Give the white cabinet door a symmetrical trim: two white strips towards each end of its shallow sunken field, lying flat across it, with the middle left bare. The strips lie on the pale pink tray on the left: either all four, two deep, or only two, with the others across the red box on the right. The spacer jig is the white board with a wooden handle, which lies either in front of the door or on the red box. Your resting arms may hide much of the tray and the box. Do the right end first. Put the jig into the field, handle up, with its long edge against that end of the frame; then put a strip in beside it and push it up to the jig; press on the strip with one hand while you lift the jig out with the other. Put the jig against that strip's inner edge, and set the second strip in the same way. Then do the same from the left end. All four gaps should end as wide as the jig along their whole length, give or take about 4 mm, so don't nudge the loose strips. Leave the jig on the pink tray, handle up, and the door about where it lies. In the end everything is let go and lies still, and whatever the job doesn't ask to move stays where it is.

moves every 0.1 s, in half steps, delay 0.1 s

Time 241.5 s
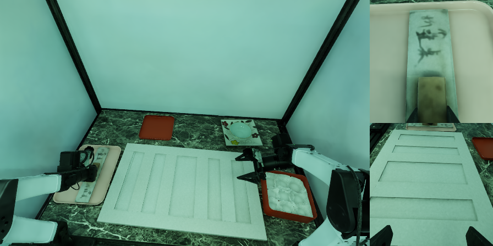C546 R552669351412546510510497600080 L392698366501578563600502495029

R500508496 L506502498504504496490
R502508496 L506502498504504496490
R502508496 L506502498504504496490
R500508496 L506502498502504496490
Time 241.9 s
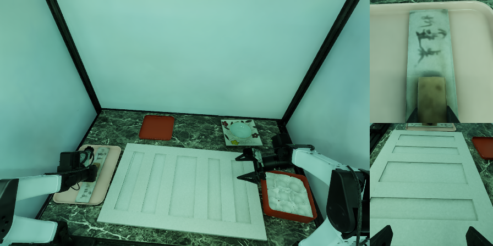C546 R552669351412546510510498599080 L392699366502577563600502495029

R500506496 L506500500
R500506498 L504500500
R500504500
hold
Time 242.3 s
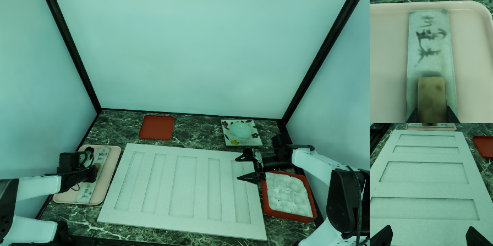C546 R552669351412546509510499599080 L393699366504577564600500493029

hold
hold
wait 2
L498498500502500502528
L498498500502500502528
